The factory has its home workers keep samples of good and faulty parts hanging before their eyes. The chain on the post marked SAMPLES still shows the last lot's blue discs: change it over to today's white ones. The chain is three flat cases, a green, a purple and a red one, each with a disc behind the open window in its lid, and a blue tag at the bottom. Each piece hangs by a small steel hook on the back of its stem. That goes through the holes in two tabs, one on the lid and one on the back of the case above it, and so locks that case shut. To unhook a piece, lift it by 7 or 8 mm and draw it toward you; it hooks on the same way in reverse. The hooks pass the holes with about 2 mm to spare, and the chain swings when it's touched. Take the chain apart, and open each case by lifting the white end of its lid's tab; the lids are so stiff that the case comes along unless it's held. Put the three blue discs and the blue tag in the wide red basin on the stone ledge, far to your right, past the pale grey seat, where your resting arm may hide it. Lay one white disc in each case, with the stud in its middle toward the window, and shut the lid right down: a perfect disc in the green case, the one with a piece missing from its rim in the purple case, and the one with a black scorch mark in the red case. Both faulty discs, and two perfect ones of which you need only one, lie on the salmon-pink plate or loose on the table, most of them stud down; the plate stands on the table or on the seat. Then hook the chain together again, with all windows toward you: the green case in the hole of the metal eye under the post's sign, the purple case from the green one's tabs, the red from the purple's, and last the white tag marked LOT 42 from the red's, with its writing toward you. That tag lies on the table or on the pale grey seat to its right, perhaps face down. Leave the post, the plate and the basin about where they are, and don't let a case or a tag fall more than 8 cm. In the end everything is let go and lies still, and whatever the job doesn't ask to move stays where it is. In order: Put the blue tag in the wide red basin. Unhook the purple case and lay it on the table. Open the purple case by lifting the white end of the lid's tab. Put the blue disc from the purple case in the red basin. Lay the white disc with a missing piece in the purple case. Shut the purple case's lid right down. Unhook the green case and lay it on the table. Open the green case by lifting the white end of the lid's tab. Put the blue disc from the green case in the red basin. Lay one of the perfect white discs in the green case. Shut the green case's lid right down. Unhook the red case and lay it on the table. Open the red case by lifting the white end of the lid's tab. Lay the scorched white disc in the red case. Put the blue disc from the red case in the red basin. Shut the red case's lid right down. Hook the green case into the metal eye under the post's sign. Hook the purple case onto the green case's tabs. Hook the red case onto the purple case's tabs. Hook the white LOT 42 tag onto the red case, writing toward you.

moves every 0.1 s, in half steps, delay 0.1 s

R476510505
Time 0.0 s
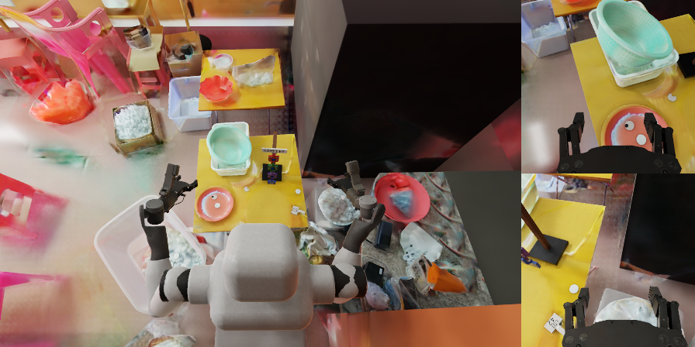C564 R586787386481559579596496526073e569780267 L420787382522558578596500473073e415775256

R451518511
R411530519
R393538524500496500500
R377542525500494502500e450502495
R377546525e458500496
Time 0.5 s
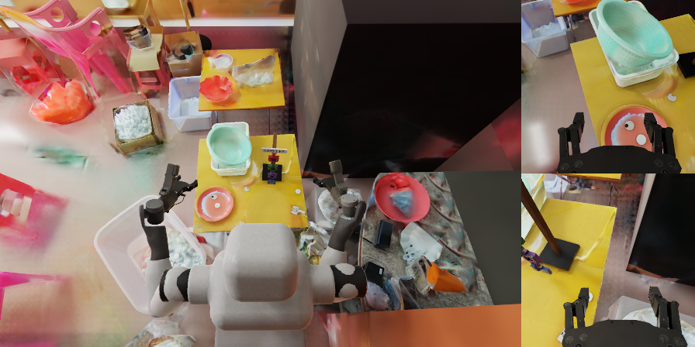C564 R566794391481558579596495526073e558781267 L420787382522558578596500473073e415775256

R377554519498494502500
R377558513498494502500
R388570502500506502500
R430546496500506504500e475496477 Le500500500
R469522492e519502489 Le500500500
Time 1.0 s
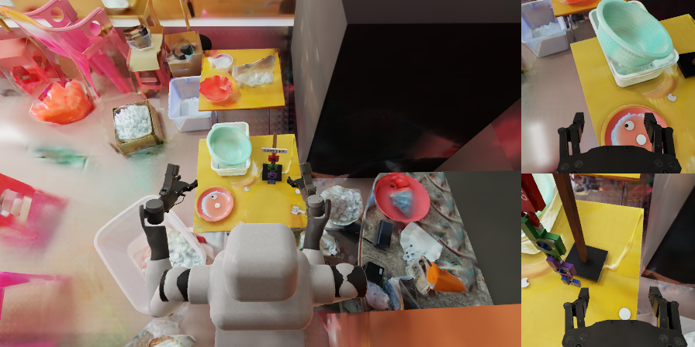C564 R541806395482557580597497525073e547780264 L420787382522558578596500473073e415775256

R504502500e530504500 Le500500500
Re524502501 Le500500500
R458532498502508500500
R458532498502508500500e479496485 Le500500500
R465524490e510500493 Le500500500
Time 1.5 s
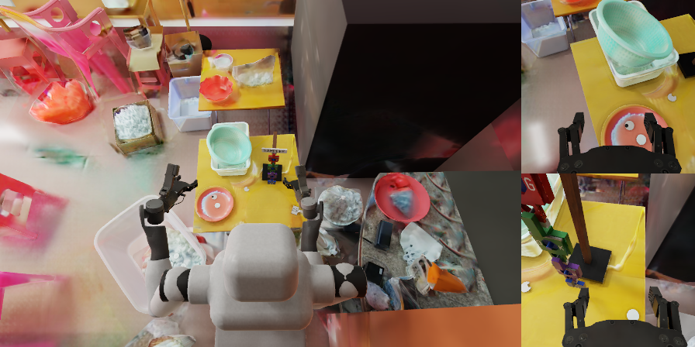C564 R534811394483557581598498521073e548780261 L420787382522558578596500473073e415775256

R504502500e528504500 Le500500500
R465538490504510500500
R465538490504510500500e479496479 Le500500500
R469532482e509500489 Le500500500
Re528504502 Le500500500
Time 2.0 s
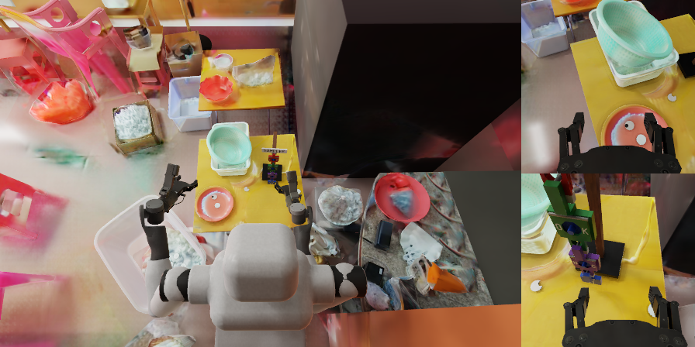C564 R530817393488556582599498516073e547780258 L420787382522558578596500473073e415775256

R463536492504512502500
R463534492506512502500e483496489 Le500500500
R469530484e514502495 Le500500500
R479534489504510500500
R473530491502510500500e496500498 Le500500500
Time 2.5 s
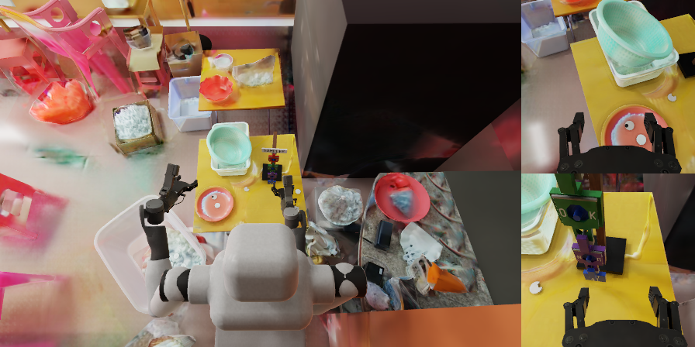C564 R527822392494552585600498508073e548780257 L420787382522558578596500473073e415775256

R475526485e516502503 Le500500500
R475532491504508500500
R459548486506514502500
R463544480498506502500e500500506 Le500500500
R475534487500506502500e515504513
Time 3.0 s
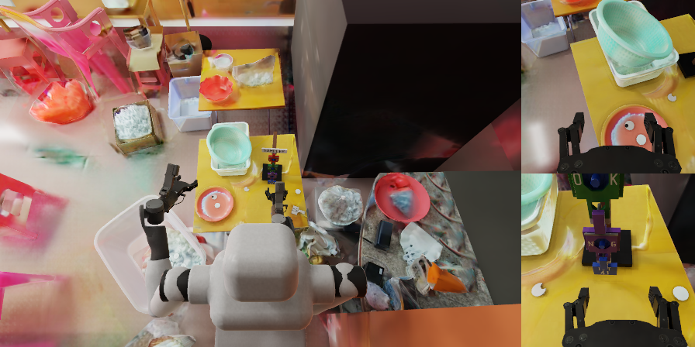C564 R518832388501552586600500499073e544779258 L420787382522558578596500473073e415775256

R482522501504506500492
R478524499500504500492
R491518515502502500495
R493522522e526506543
R497520526e537508548
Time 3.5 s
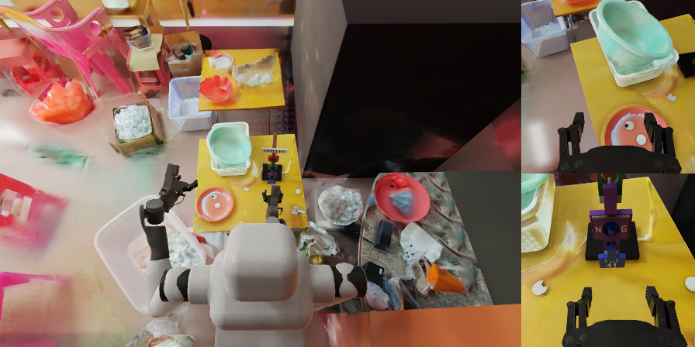C564 R516837389505550587600501494066e545780261 L420787382522558578596500473073e415775256

R500514528
R495506516
R498502504
hold
hold
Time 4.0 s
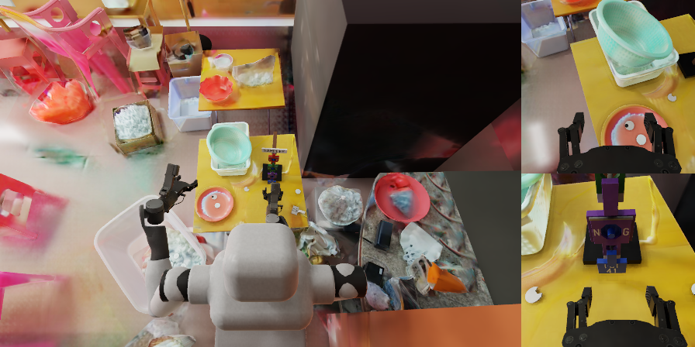C564 R516840393505549587600500495066e549781270 L420787382522558578596500473073e415775256

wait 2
R495508522498494500500
R492518542498490500500
R502510534
R505512526500496498500e528498542
R502516528498494498500e531496548
R503508526500494496500
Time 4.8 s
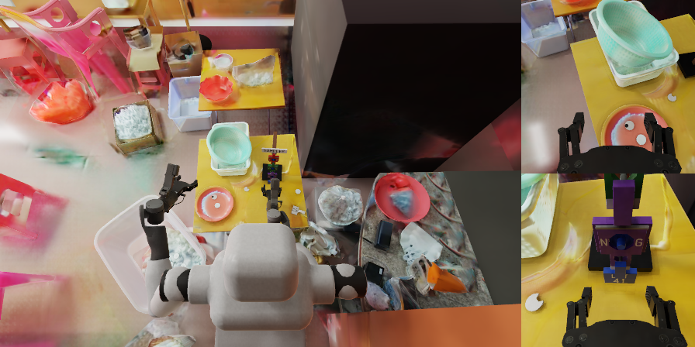C564 R515843400499551586600501500066e552780276 L420787382522558578596500473073e415775256

R497506520
R499512516
R499506512e514494527
R501506510e518494527
R503506514
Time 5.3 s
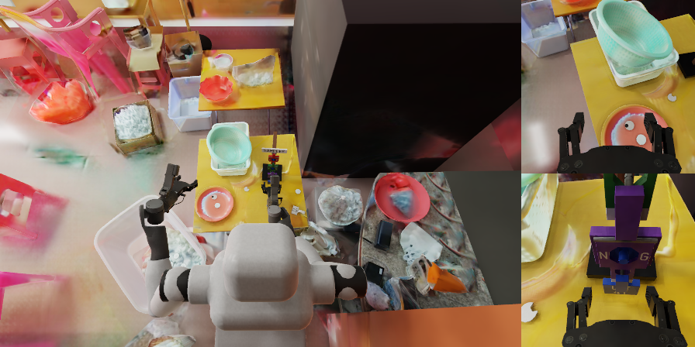C564 R515845405498551586600501502066e554779284 L420787382522558578596500473073e415775256

R501508512
R500504508
R500502504
Re509498510
R500500502500500500471e509498510
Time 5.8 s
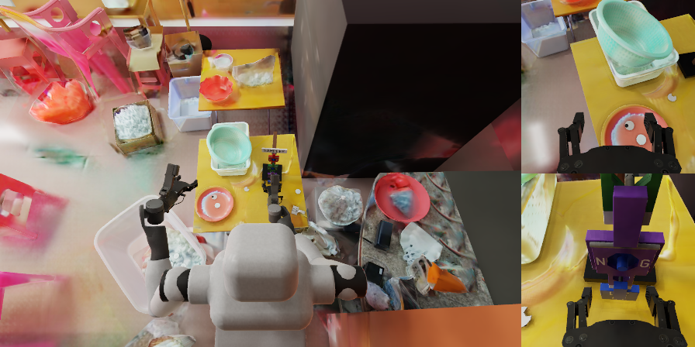C564 R515846406498551586600500502066e554778287 L420787382522558578596500473073e415775256

R502498502502500498471
R502500500500500498482
R502502500500500498493
R502500500500500500493
R502500500500502500493
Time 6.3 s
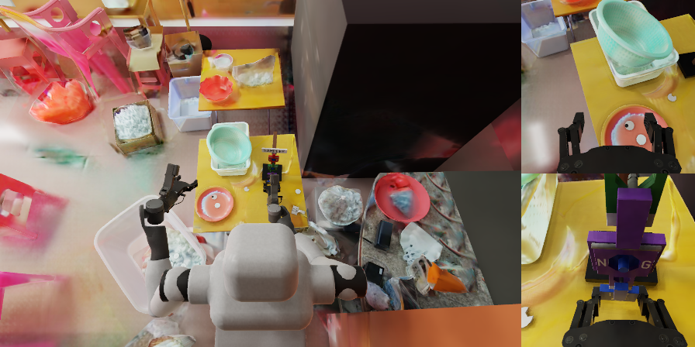C564 R514846406498551586600500502044e555778287 L420787382522558578596500473073e415775256

R502494500
R500488500
R502490500
R504498500e512500503
R506502500e510498505
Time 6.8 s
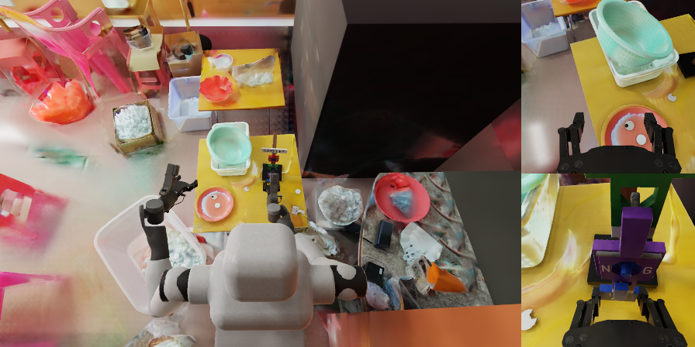C564 R514845406499551586600501501044e556778287 L420787382522558578596500473073e415775256

R502498502
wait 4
R500500498
R500500494
R499500488
R499502482
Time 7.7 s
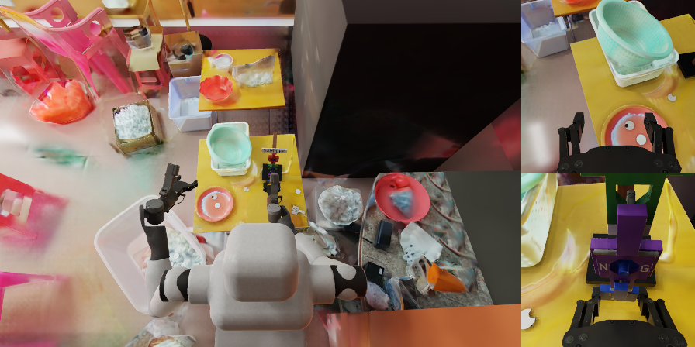C564 R514844406499550586600500501044e557778287 L420787382522558578596500473073e415775256

R499504482e520500497
R499502486e522500501
R500500492
R498502492
R499504490
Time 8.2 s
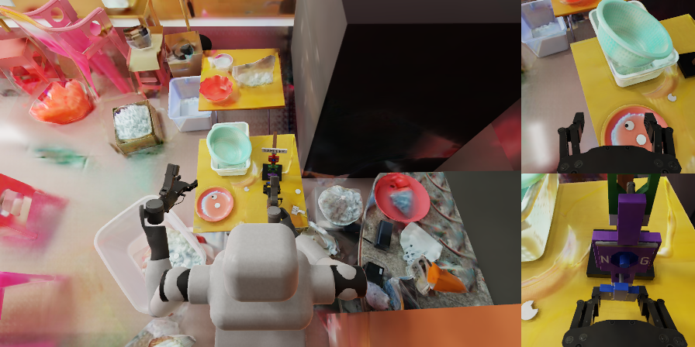C564 R514844403499550586600500502044e560778286 L420787382522558578596500473073e415775256

R499506490
R499504490
R499502490e516498503
R500502492e514498505
hold
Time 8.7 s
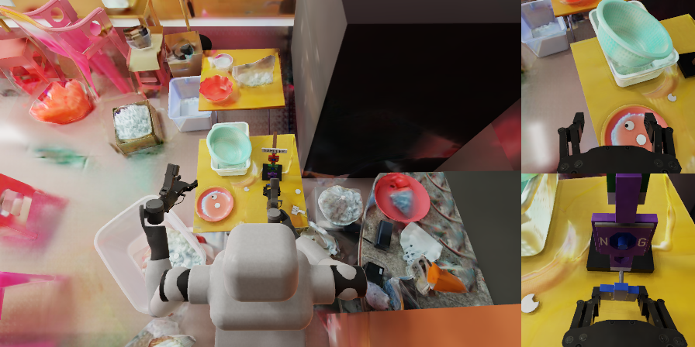C564 R514845401499551586600500501044e561778285 L420787382522558578596500473073e415775256

R498498500
hold
hold
R499492482
R498484464
R500486460500496498490
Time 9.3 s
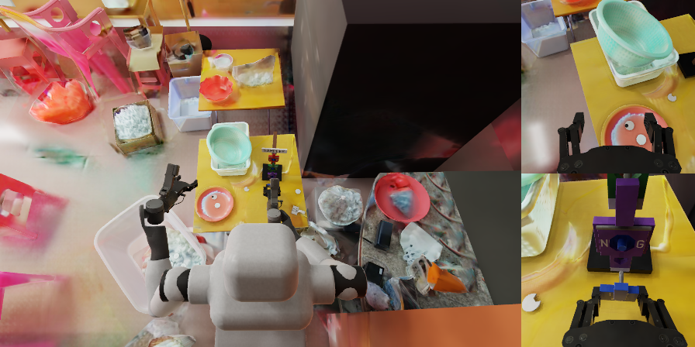C564 R514843399499550586600500501044e564778284 L420787382522558578596500473073e415775256

R504486468
R519482479503486490490
R525478487507474482490
R546472491509464473490
R552464493510456469490
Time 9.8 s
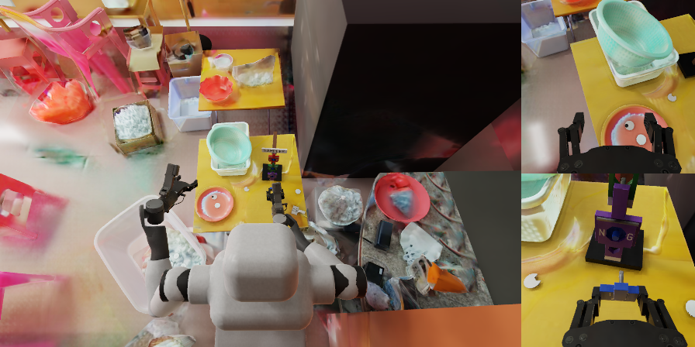C564 R519838393491548587598489515044e576777280 L420787382522558578596500473073e415775256

R560460501512454467490
R558458505512454467490
R575450514504462464490
R591440523498470462490
R596428537496472464490
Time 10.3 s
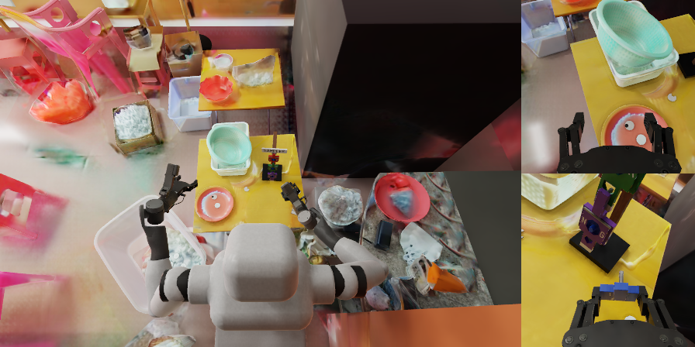C564 R538826394472550582575458551044e604762283 L420787382522558578596500473073e415775256

R600428540494474462490e561428521
R608432538494474462490e553430515
R612434534494474462490
R622446527492482462490
R625458517488490465490
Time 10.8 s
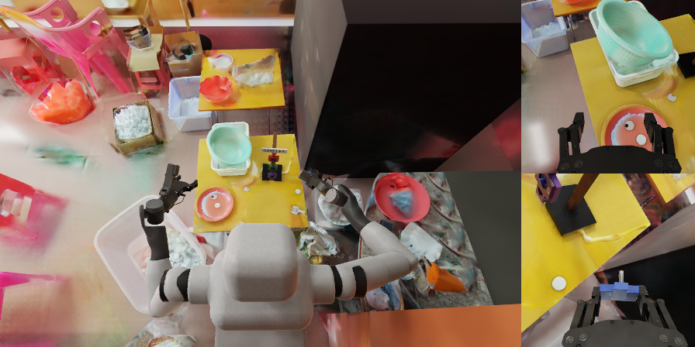C564 R566811402473566570542442570044e618744287 L420787382522558578596500473073e415775256

R628474505484496465490
R632478501482498467490
R632486493482498467490
R634490491484498467490
R629498485482498469490e506486498
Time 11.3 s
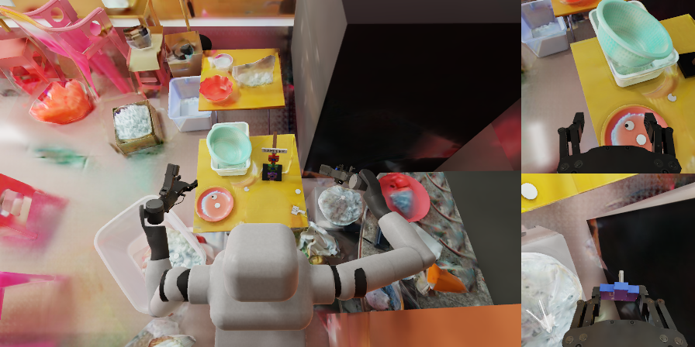C564 R595807401491580559522444580044e623732288 L420787382522558578596500473073e415775256

R629502481482500469490e504492498
R627510477482506473490
R627514473483512475490
R626522467481516477490
R624526463481516477490
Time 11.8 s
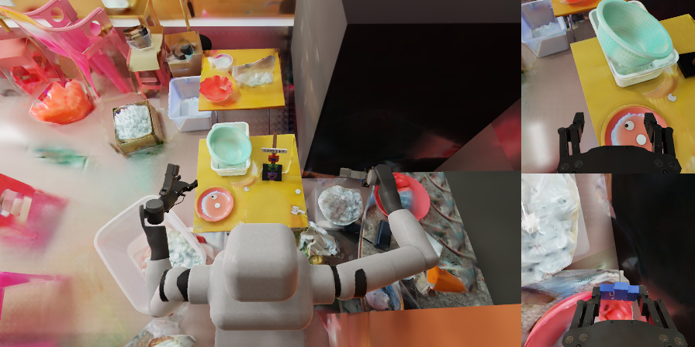C564 R632809393518589542512455589044e624730289 L420787382522558578596500473073e415775256

R620530461481514477490
R616534459481514477490
R608532462483514479490
R600528464485512481490
R579526472487510485490
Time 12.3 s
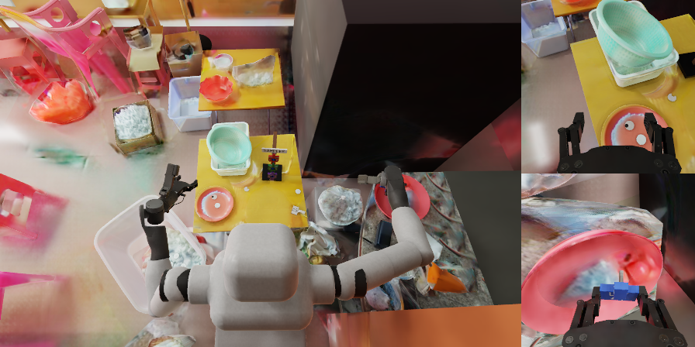C564 R658816385538588527514466593044e622731293 L420787382522558578596500473073e415775256

R559526479489510489490e477526525
R537530488494506492490e477528521
R525538489
R522552493
R518564495
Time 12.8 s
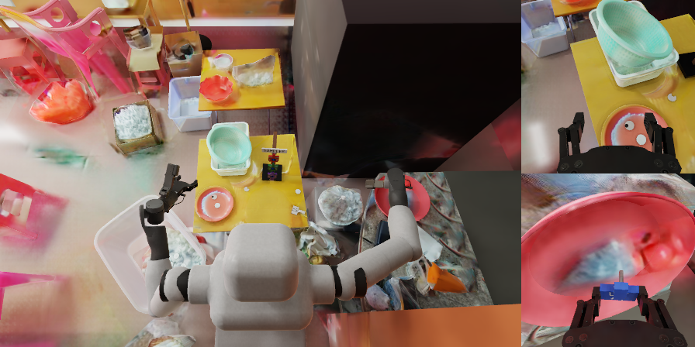C564 R671825381546586520516470594044e616737299 L420787382522558578596500473073e415775256

R510554493
R510536491
R508516496
R502506498
hold
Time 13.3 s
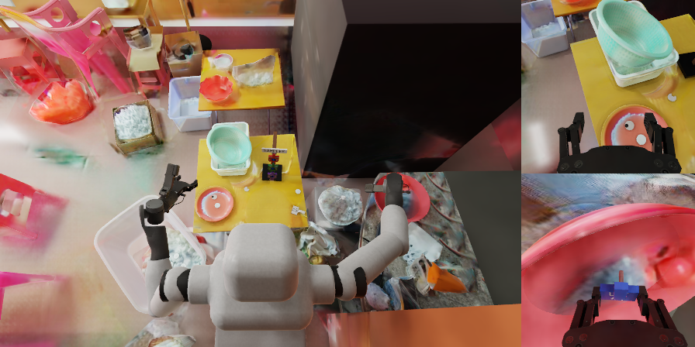C564 R673833380546587519517471594044e611741303 L420787382522558578596500473073e414774256

hold
hold
R500500500498500500516 L514520493496510504460
R500500500498500500516 L527538484492522506460
R500500500500502500512 L541566474485536511473
L550584467481544515491
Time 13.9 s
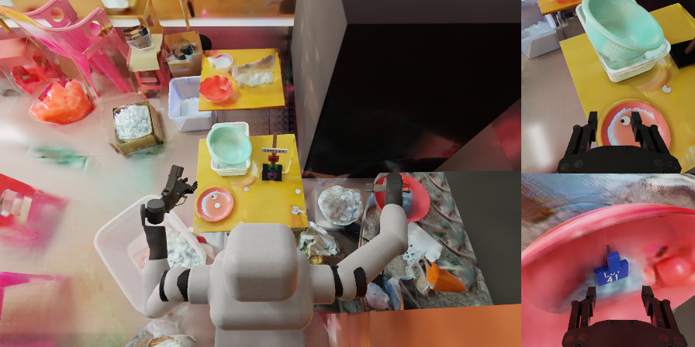C564 R673833380546587518517471594058e612740303 L426794380531563571591502459034e409771256

R494478498 L554592465481546517500
R488454499 L556590465481546517500
R478434503 L554588465481548517500
R468428506 L554586467481548517500
R451442517504492508506 L548578471483542515500
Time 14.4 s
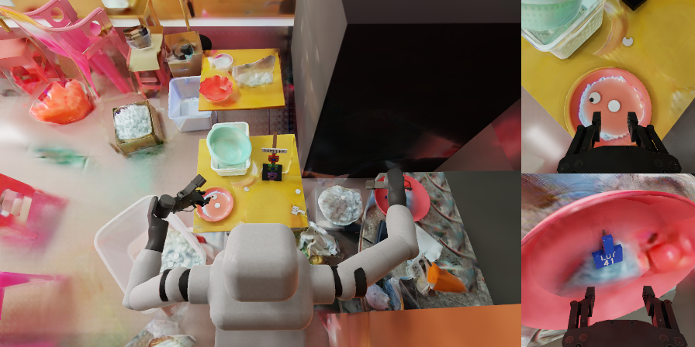C564 R669822380547587517518472594058e617736298 L441817370545579542564504424033e398764263

R437456526507488514506 L545568475485538513500
R414468535509486520500 L533550482488528509500
R392476542511484525500 L523536489492520506500
R382480545512482527500 L514522493496512504500
R382478545510482528500 L510512495498508502500
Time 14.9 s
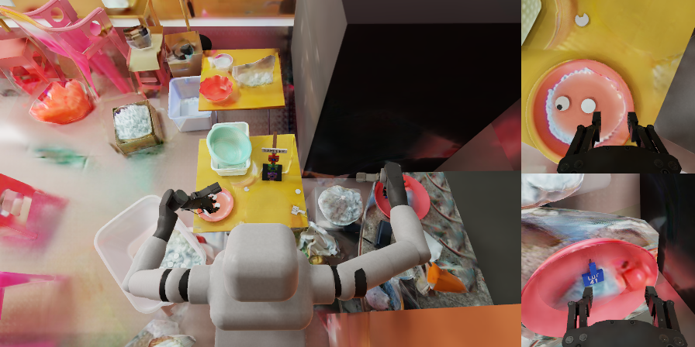C564 R646814389527592530511466593064e621732294 L448829366547585524545500411033e397762273

R380480545510482528500 L502506500
R378480545512480527500 L500502502
R376484541514480527500e490524503 Le490490505
R376490533512482527500e486530501 Le490490505
R369500525514492529500
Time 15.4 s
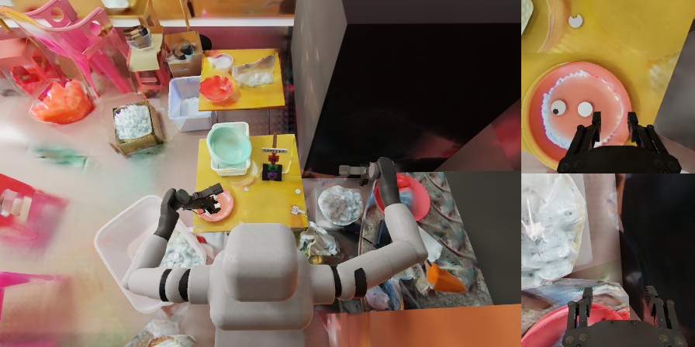C564 R614810400498591541505459591064e619736294 L449829366547585523543500410033e396762274

R371502521516500531500
R370512509514502531500
R370516505514502531500
R370520499514502531500
R370522497514502529500
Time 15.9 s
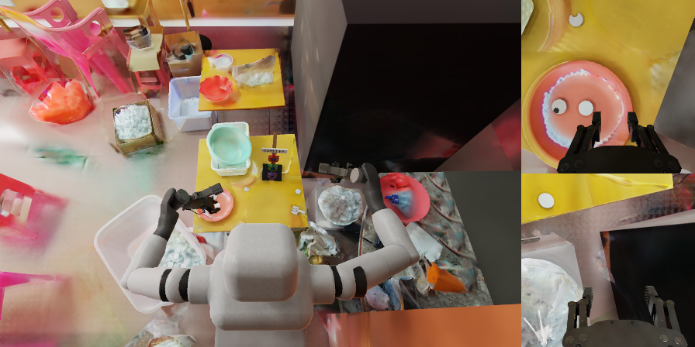C564 R581812404474580554520449584064e615745291 L449829366547585523543500410033e396761274

R371524493514502529500e467560478
R371524489514502531500e461564474
R381526481516516537500
R387526476518528541500
R386534466518530543500
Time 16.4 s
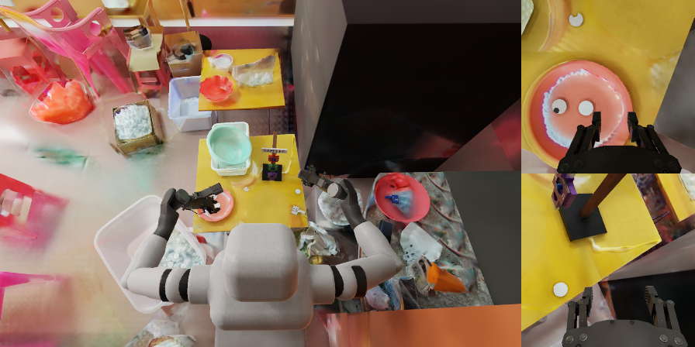C564 R553816403461562568541445573064e607758285 L449829366547585523543500410033e396761274

R386534462518532543500 Le492492502
R391532458518532543500 Le492492502
R393528458519532545500
R428522464510536541500e394552438
R454514470504540538500e399538444
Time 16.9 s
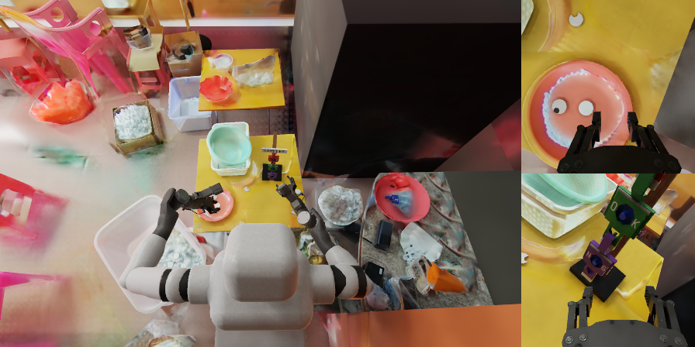C564 R525821395466531589579458545064e586775270 L449829366547585523543500410033e395760275

R471504478504544540500
R469502476504544540500
R471504476502540536500
R473502477502538534500
R485504487503530526500
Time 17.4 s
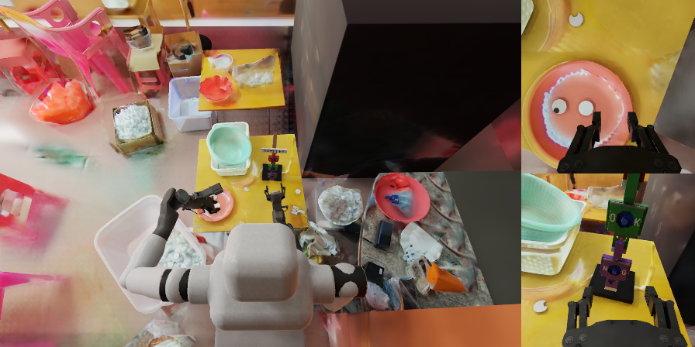C564 R516820389497518598599490505064e562781261 L449829366547585523543500410033e395760275

R488508493501520520500e477500515
R498508500499512510500e505502524
R490498505502502502500
R495502512
R497506520
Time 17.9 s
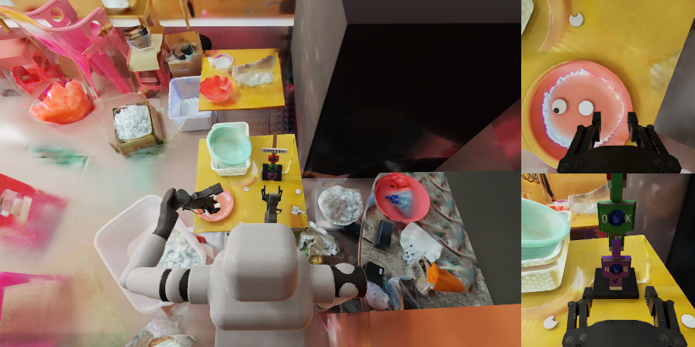C564 R514822389505517598600499495064e557781264 L449829366547585523543500410033e395760275

R498504528e512500541
R502504532e517500547
R501500520
R498500506
hold
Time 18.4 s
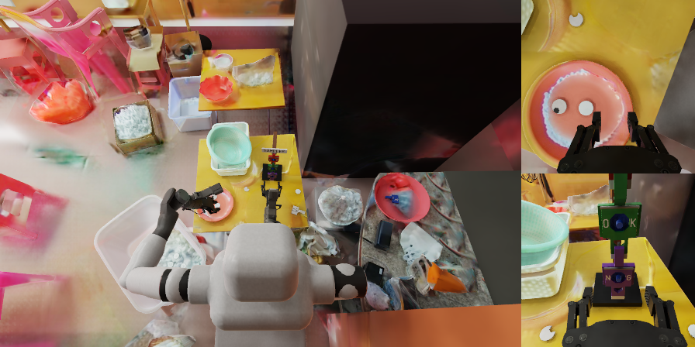C564 R514822394505517598600500495064e558781270 L449829366547585523543500410033e395760275

hold
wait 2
R503504522
R504508540
R504504544500502502500
R504504536
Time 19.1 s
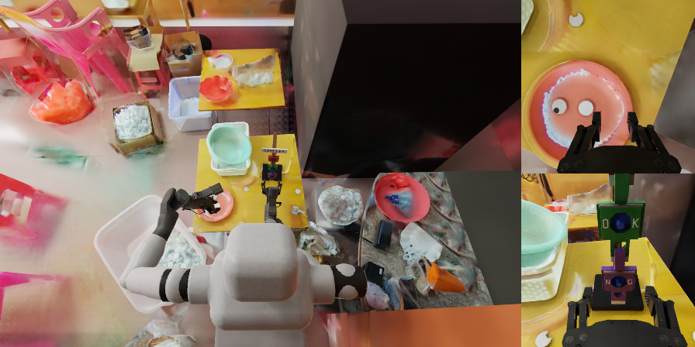C564 R514823399505517598600500495064e557781274 L449829366547585523543500410033e395760275

R502504528e508494538
R503504518e516494531
R499500514
R499502512
R501502514
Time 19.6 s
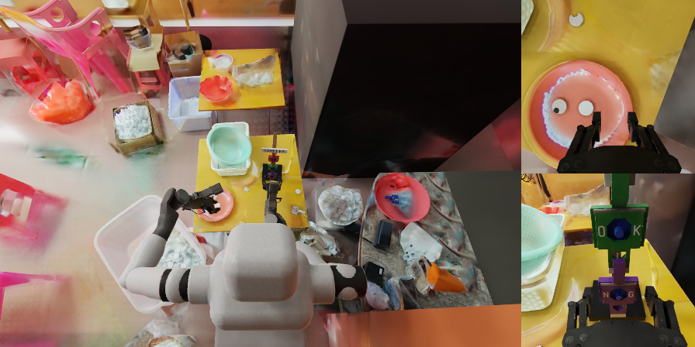C564 R515824405505517598600500494064e557779282 L449829366547585523543500410033e395760275

R499502512
R500502508e509496518
Re511496513
R500498502500498498477
R500500498500500498477
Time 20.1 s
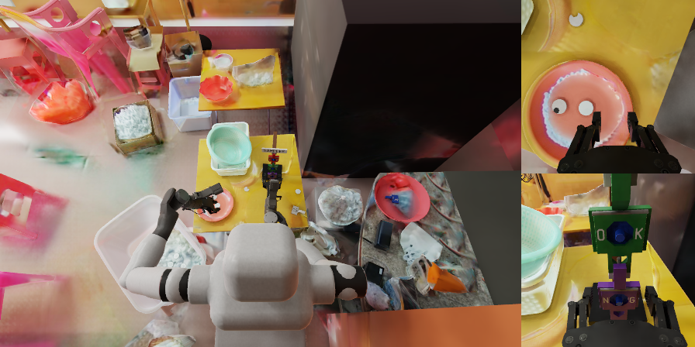C564 R515825407505517598600500495056e557779285 L449829366547585523543500410033e395760275

R500500500500500500485
R498500500500500500493
R498500500500500500493
R498500500500500500493
R498492500
R500486500
R500488498
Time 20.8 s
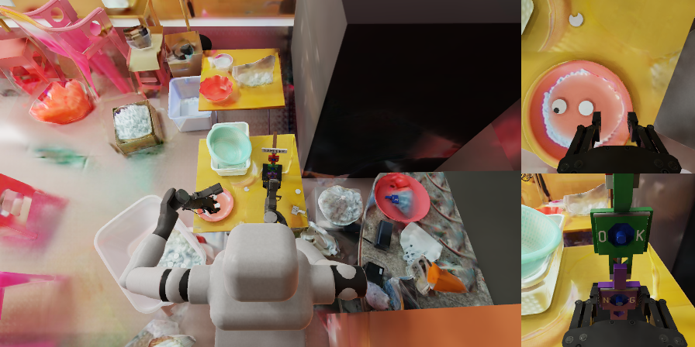C564 R515824407506517598600500494048e558779285 L449829366547585523543500410033e395760275

hold
hold
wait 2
R500500494
R499500490
R499502486
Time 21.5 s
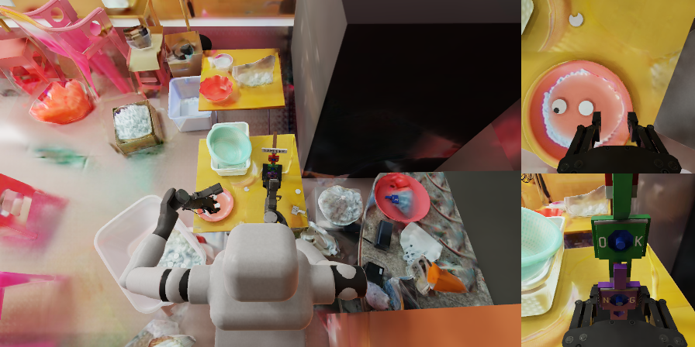C564 R515823406506517598600500494048e559779284 L449829366547585523543500410033e395760275

R499502484
R499500486e518500501
R497498488e520498505
R496494494
R494496494
